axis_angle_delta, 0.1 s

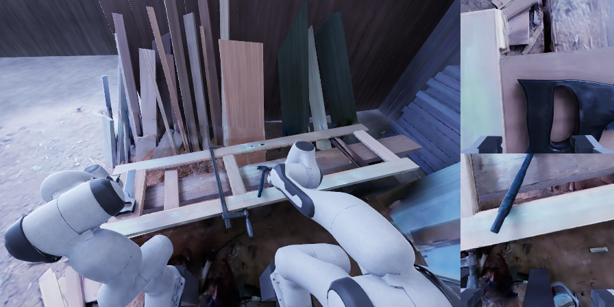R 334 -308 315, 2 1 -100, -1 -100 -1, 77. L 344 591 174, -8 2 -100, 99 12 -8, 50. Camera -126 -14 1059, 68 -2 -74, -4 -100 -1

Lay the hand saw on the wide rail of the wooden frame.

right gripper: 7.8
left position: 0.2 -0.2 3.1; rotation: -0.93 0.02 -0.36 0.4; gripper: 4.9
